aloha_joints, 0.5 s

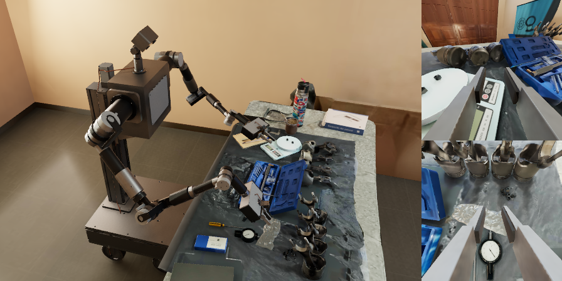R joints 140 -71 -99 -78 23 87 0, 782 -386 130, 62 5 -78, 9 -100 0, 21. L joints -95 -58 134 -105 35 19 -65, 702 257 92, 86 -45 -23, -46 -89 1, 25. Torso joints 465. Base. Head 0 43. Camera 860 -1539 1304, -23 79 -56, 96 27 0
[-1.666, -1.013, 2.339, -1.827, 0.609, 0.333, -1.127, 0.30, 2.442, -1.244, -1.723, -1.355, 0.402, 1.511, 0.002, 0.26, 0.465, 0.000, 0.000, 0.000, 0.000, 0.751]

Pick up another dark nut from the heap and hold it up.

[-1.690, -1.016, 2.482, -1.887, 0.570, 0.212, -1.024, 0.30, 2.442, -1.244, -1.723, -1.355, 0.402, 1.511, 0.002, 0.26, 0.465, 0.000, 0.000, -0.001, 0.000, 0.748]
